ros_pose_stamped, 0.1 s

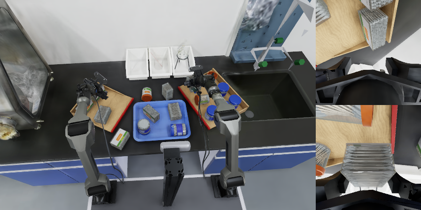R 597 -219 112, 62 11 -78, -19 98 -1, 69. L 558 357 138, 69 -5 -72, 52 73 45, 72. Camera -174 33 1032, 55 -2 -83, -5 -100 -1
right_pose: {position: {x: 0.5972, y: -0.2186, z: 0.1116}, orientation: {x: -0.093, y: 0.938, z: 0.026, w: 0.333}}
right_gripper: {position: 0.0686}
left_pose: {position: {x: 0.5578, y: 0.3571, z: 0.1379}, orientation: {x: 0.351, y: 0.860, z: 0.116, w: 0.352}}
left_gripper: {position: 0.0717}

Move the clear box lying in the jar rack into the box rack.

right_pose: {position: {x: 0.5826, y: -0.1964, z: 0.1546}, orientation: {x: -0.149, y: 0.924, z: 0.044, w: 0.348}}
right_gripper: {position: 0.0511}
left_pose: {position: {x: 0.5570, y: 0.3416, z: 0.1496}, orientation: {x: 0.404, y: 0.816, z: 0.186, w: 0.369}}
left_gripper: {position: 0.0716}
